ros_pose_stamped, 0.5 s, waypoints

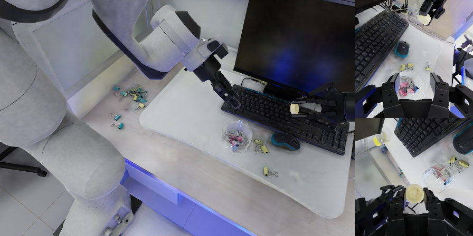R 439 -99 258, 5 84 -54, -52 -44 -73, 29. L 406 80 237, 0 -78 -63, -88 -30 38, 50. Camera -112 -7 735, 56 31 -76, 48 -87 0
right_pose: {position: {x: 0.4390, y: -0.0993, z: 0.2582}, orientation: {x: -0.841, y: 0.248, z: 0.108, w: 0.468}}
right_gripper: {position: 0.0287}
left_pose: {position: {x: 0.4056, y: 0.0803, z: 0.2367}, orientation: {x: 0.777, y: -0.458, z: 0.220, w: 0.372}}
left_gripper: {position: 0.0501}

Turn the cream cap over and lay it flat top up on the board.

right_pose: {position: {x: 0.4481, y: -0.0168, z: 0.2500}, orientation: {x: -0.710, y: 0.204, z: 0.161, w: 0.655}}
right_gripper: {position: 0.0000}
left_pose: {position: {x: 0.4520, y: 0.0980, z: 0.2491}, orientation: {x: 0.634, y: -0.381, z: 0.331, w: 0.586}}
left_gripper: {position: 0.0500}
